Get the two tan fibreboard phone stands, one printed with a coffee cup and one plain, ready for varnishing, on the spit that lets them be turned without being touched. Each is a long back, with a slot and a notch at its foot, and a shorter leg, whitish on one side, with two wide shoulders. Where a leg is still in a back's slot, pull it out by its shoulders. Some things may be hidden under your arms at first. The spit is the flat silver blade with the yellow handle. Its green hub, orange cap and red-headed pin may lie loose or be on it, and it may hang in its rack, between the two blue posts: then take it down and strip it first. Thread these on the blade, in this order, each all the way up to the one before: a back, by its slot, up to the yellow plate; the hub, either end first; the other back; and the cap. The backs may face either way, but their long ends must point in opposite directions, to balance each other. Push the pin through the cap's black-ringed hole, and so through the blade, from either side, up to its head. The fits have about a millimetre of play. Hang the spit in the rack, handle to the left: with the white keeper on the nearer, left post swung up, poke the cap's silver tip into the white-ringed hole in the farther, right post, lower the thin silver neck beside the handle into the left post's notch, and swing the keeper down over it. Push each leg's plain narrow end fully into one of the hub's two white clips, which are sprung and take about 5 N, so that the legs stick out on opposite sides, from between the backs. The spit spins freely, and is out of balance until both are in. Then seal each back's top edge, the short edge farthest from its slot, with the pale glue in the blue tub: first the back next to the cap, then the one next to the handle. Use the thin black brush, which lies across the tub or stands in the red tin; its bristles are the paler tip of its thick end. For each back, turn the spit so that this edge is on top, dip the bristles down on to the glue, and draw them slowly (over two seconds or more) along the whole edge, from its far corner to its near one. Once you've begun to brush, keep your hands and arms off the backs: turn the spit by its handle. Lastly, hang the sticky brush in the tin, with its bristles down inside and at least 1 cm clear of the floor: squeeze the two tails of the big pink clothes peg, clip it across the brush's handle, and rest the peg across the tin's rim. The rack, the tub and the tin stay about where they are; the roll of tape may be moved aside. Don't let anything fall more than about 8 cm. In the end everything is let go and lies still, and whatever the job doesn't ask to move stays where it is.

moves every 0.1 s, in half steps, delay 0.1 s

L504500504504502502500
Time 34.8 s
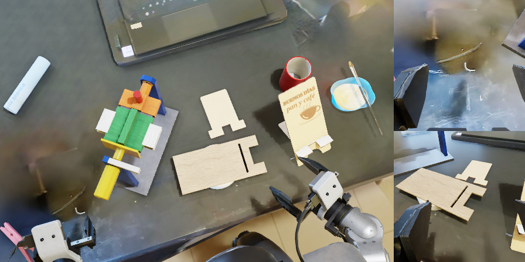C572 R547719298432530566570504571080e579693222 L439723275481562577596496527080e478714219

L512498508506504501500
L529496523518510504485
L539490533527512509485
L556484544537516512477
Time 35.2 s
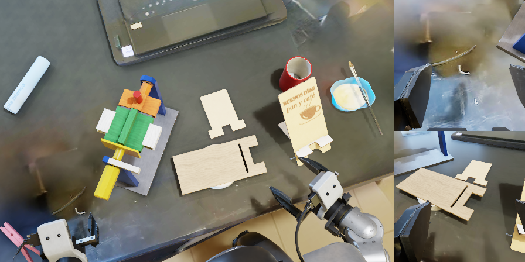C572 R547719298432530566570504571080e579693222 L442724278484557580597495523070e481715219

Re500500500 L534480530526510511485e547506496
Re500500500 L516482517516506508492e515502492
Re500500500 L500486504505502507500e490500488
Re500500500 L503492504e489500486
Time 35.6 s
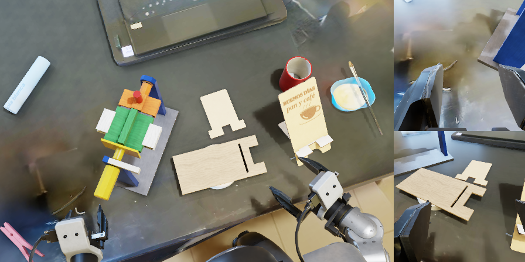C572 R547719298432530566570504571080e579693222 L447723282485546588598496519052e490716219

L528488521515508505500
Re500500500 L530490520514508503500e521500490
L524490519514508503500
Re500500500 L509492509507504504484e497500492
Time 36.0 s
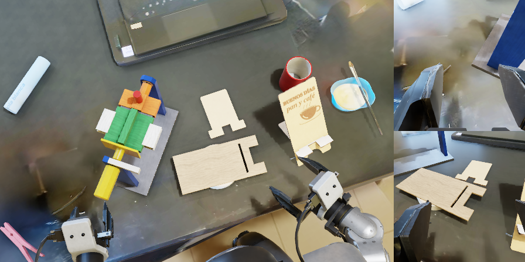C572 R547719298432530566570504571080e579693222 L450721284487540591599496516052e491716217

Re500500500 L506496505504504502484e495500488
Re500500500 L507496504502504501490e489500486
L530486520514508503500
Re500500500 L531488518513506502500e513500488
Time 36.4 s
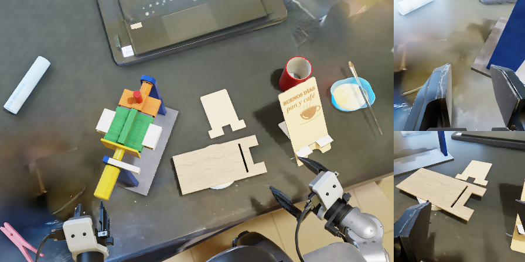C572 R547719298432530566570504571080e579693222 L451721285487538591599498515036e491716215

Re500500500 L521486515510506503500e505500489
L531480522515510505500
Re500500500 L531484518514508503500e510498489
Re500500500 L522488513513506502500e504498488
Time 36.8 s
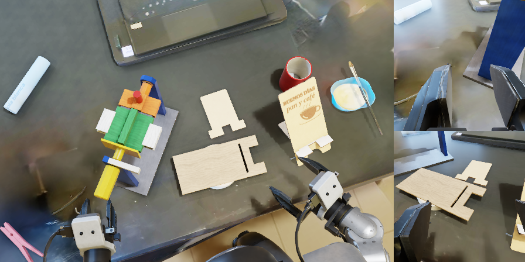C572 R547719298432530566570504571080e579693222 L455720287489532594599498512036e492716213

L522488513510506503500
Re500500500 L519490512508504502483e500500491
L538478521516508504483
Re500500500 L533482519513508502490e504498491
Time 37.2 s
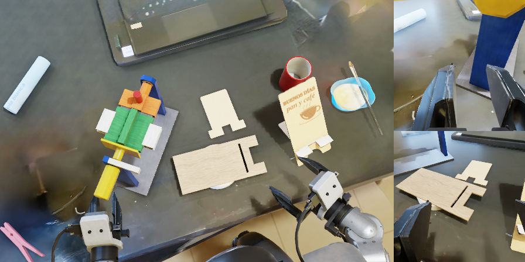C572 R547719298432530566570504571080e579693222 L458718289491527596600499509025e493715212

Re500500500 L523486512511506501500e498498490
L534482517513508500500
Re500500500 L530484515511506501500e502498492
L540476522517508502500
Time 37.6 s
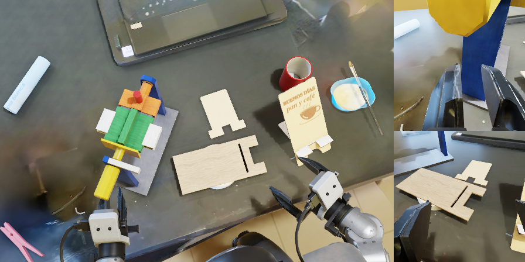C572 R547719298432530566570504571080e579693222 L464716292494520598600500506019e493715210

L534480517513508502500
Re500500500 L523486512511506501488e502500496
L538472519514508503488
Re500500500 L533474514513506500494e499500497
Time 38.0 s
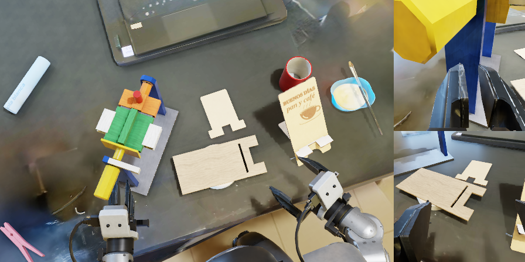C572 R547719298432530566570504571080e579693222 L467713294497515599600501503010e494715210

L549460522521510504500
L542462519519510503494
L538462519517510502494
L520478510509506500500
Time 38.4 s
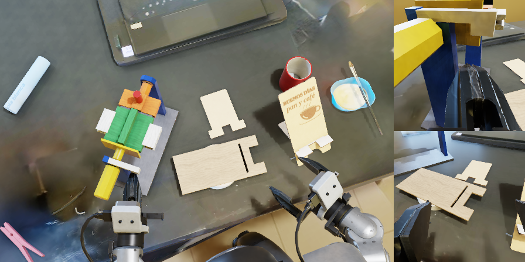C572 R547719298432530566570504571080e579693222 L474708298501506600600503498000e494715210

L511488505
L506492501
L506492501
L506492501
L505494503
L504494502
L504494502
L504492500
L504492500
L504492500
L504492500
L504492502
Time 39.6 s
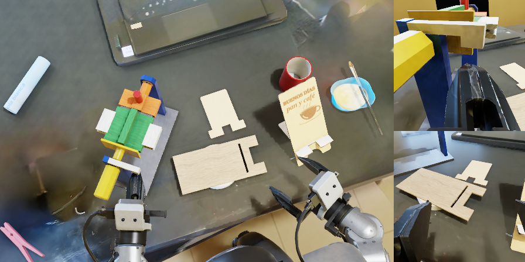C572 R547719298432530566570504571080e579693222 L475707298503504600600503497000e494715211

L504494502
L504498502
L504498502
L504498502
L504498502
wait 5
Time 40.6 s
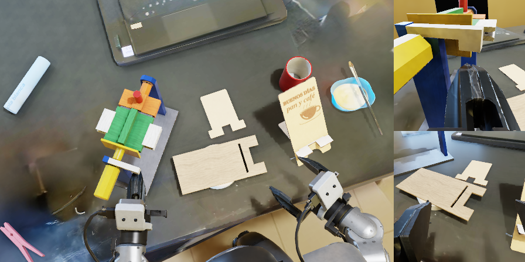C572 R547719298432530566570504571080e579693222 L476706299503503600600503497000e494715211

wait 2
L500494500
L500490500
L503478499
L505468498
L506458496
L504456496
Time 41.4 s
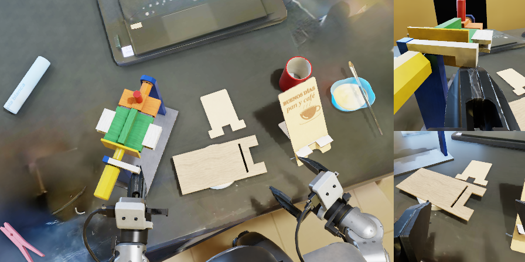C572 R547719298432530566570504571080e579693222 L476702299504503600600502496000e494715213

L499452497
L496452498
L488456501
L481462502
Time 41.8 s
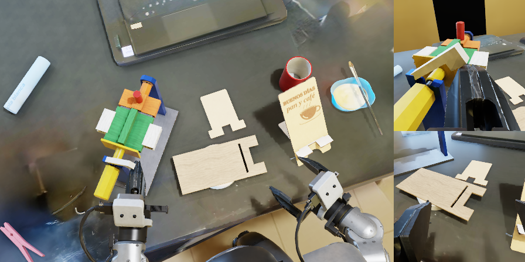C572 R547719298432530566570504571080e579693222 L477692299505501600600503495000e491716219

L471468504
L464472504495496502500
L459478506495496502500
L456482507
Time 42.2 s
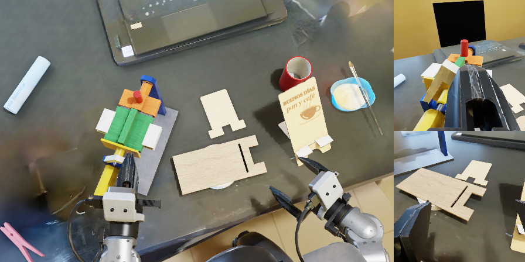C572 R547719298432530566570504571080e579693222 L474686301505501600600504495000e486715226

L461490507
L468498506
L473502504
L475500505
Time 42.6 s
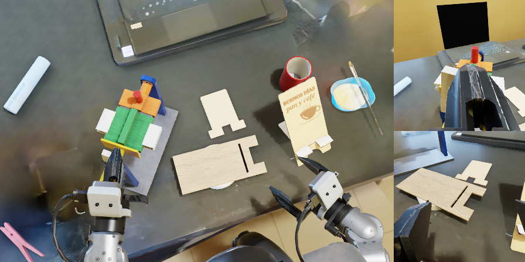C572 R547719298432530566570504571080e579693222 L469683302505502600600504495000e481713231

L478500504
L480500504
L480500504
L483500503
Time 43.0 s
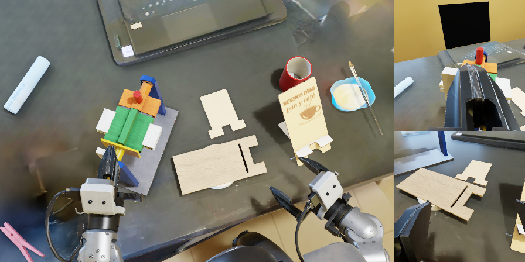C572 R547719298432530566570504571080e579693222 L467682303505502600600503495000e480712232

L487502500
L491502500
L491502500
L491502500
L491502500
L491502500
L491502500
L494502499
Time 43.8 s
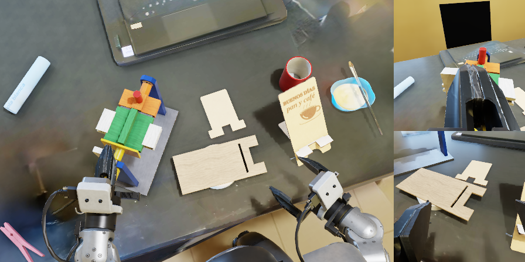C572 R547719298432530566570504571080e579693222 L466682303505503600600503495000e479712232

L494500499
L494500499
L494500499
L496500500
L496500500
L496500500
L494500499
L494500499
L496500500
L496500500
L496500500
L496500500
L496500500
L496500500
L496502500
L496502500
L502502492
L507502486
L509504469500500500514
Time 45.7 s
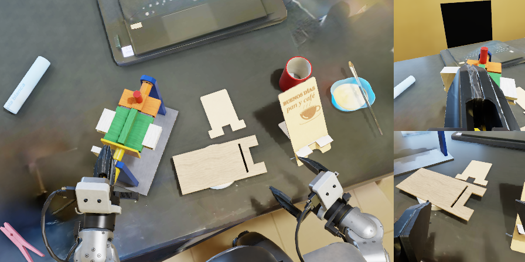C572 R547719298432530566570504571080e579693222 L465683302504503600600503496000e479712231

L510506458497502501506
L504514457487508503507
L496520462479514505500
L487534471470520505516
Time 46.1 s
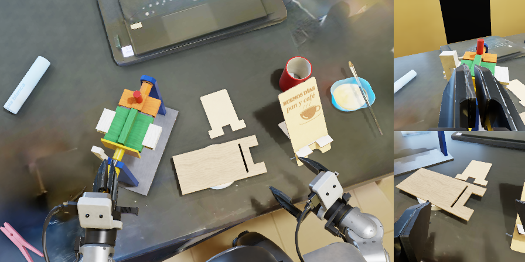C572 R547719298432530566570504571080e579693222 L465685296506510599600506493009e476712228

L487540478467522504513
L484542479461522503519
L483540476461522503513
L487526480473514500507
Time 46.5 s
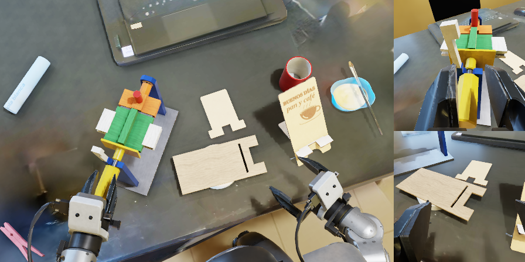C572 R547719298432530566570504571080e579693222 L463690292517528594598508480029e466708225

L491522482479510498512
L492516480483510498512
L488516479481508502507
L491514482485508499500
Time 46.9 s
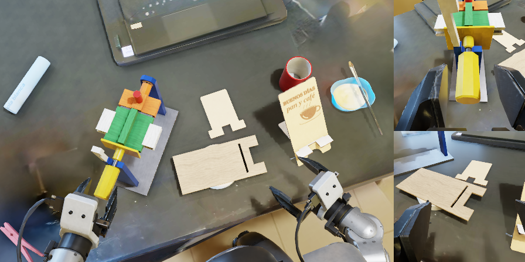C572 R547719298432530566570504571080e579693222 L462695288525542587595505470044e459703222

L490508488489504499500
L492508489492502498505
L492508489493502501505
L491510487491504500500
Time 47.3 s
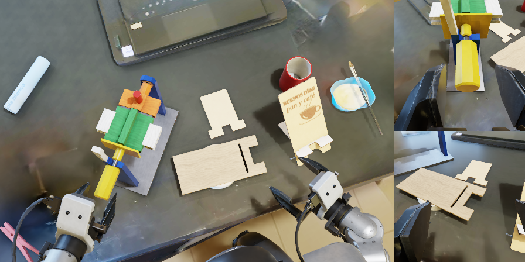C572 R547719298432530566570504571080e579693222 L461696286527547584594503467048e457701220

L490510488491502500500
L493508492
L494504495
L493502496
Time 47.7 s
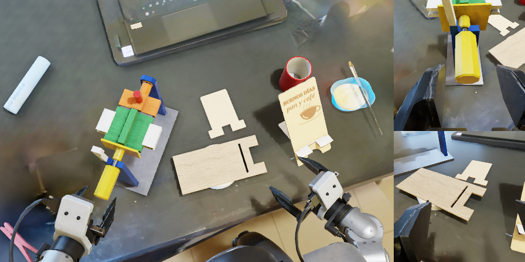C572 R547719298432530566570504571080e579693222 L461698285529550581594502466049e456700219

L495500497
L495500497
L495500497
L495500497
L495500497
L495500497
L495500497
L495498497
L494498499
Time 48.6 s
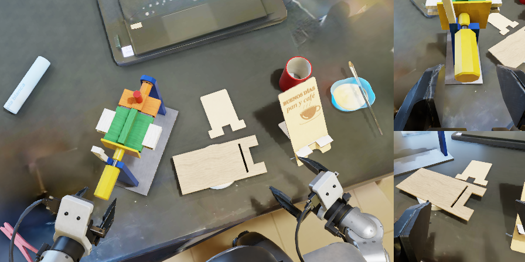C572 R547719298432530566570504571080e579693222 L461698285529551581594502466049e456700219

L496498500
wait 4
L502504510
L506510519
L514518530501502498500
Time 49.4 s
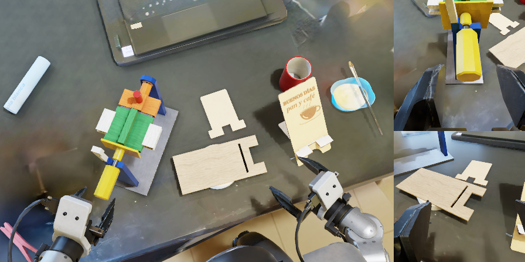C572 R547719298432530566570504571080e579693222 L461698286529551581594501466049e456701220

L513520531
L512518530
L509512522
L508510520
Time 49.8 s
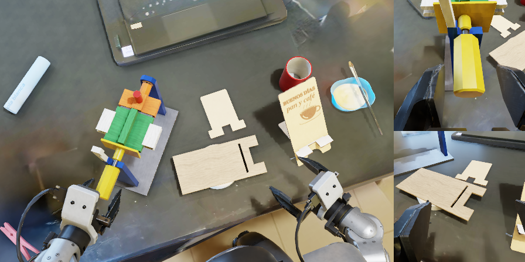C572 R547719298432530566570504571080e579693222 L463701290530550581594500465049e458702222

L507508517
L507508517
L507508517
L506506514
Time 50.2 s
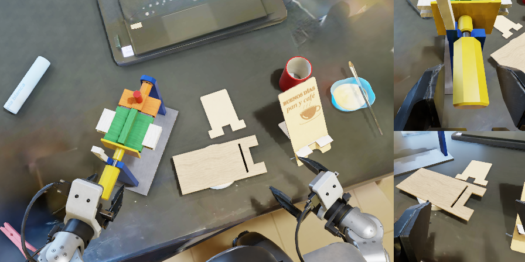C572 R547719298432530566570504571080e579693222 L464703293530551581594500465049e459703223

L505504512
L505504512
L506502510
L505500507
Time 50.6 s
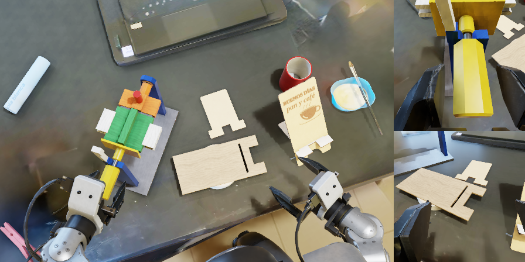C572 R547719298432530566570504571080e579693222 L464704294530551581594500466049e459703224

L504498504502502501460
L504496504502502501460
L504496504502502501464
L505496503502502501475
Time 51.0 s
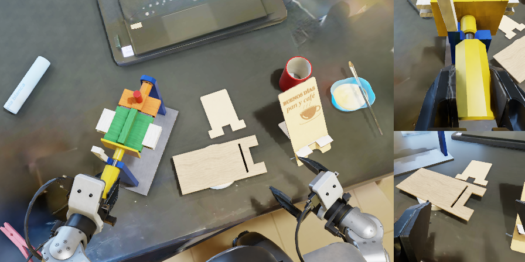C572 R547719298432530566570504571080e579693222 L464704295529551581594501466026e460703224

L505496503502502501474
L505496503503502499474
L505496503
L505496503
L505496503
L505496503
L505496503
L504496502
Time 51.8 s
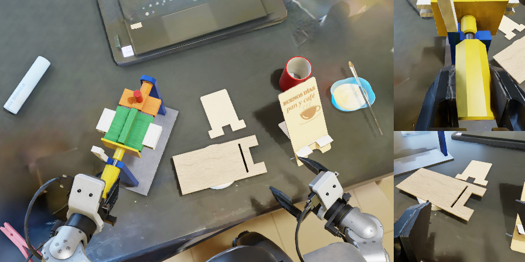C572 R547719298432530566570504571080e579693222 L464704295529551581594500466026e460703225

L504498502
L504498502
L504498502
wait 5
L501494498497500501490
L498488495494500504490
L498484495491500504490
L499482497491500504490
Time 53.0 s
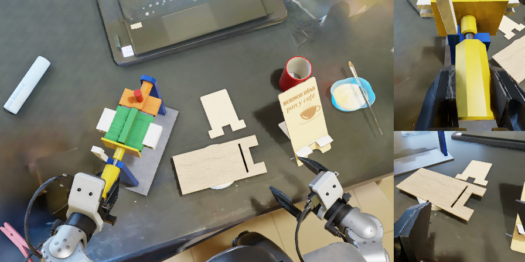C572 R547719298432530566570504571080e579693222 L464703295529552580594501466026e459702226

L499490497493500501490
L499490497494498504490
L499488497494500504490
L498488499494500504490
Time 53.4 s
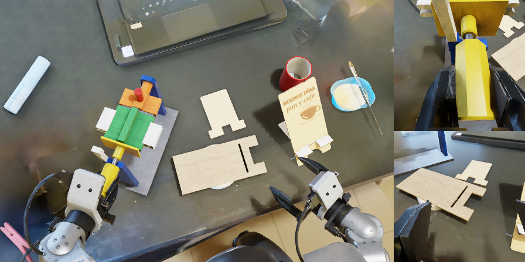C572 R547719298432530566570504571080e579693222 L464701294528556578594501466026e456699228

L498490499495500502490
L498494495495498502490
L496492491
L496492487496498503490
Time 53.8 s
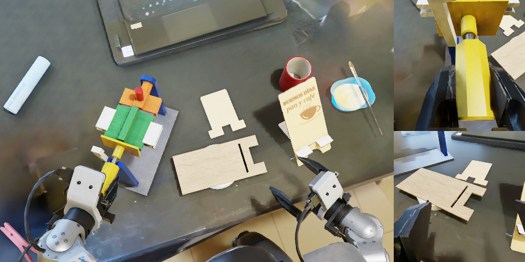C572 R547719298432530566570504571080e579693222 L464700294527558577594501466026e455697229

L494492486
L495490484497498501490
L495490484e472466475
L496490485496496500490e474468476
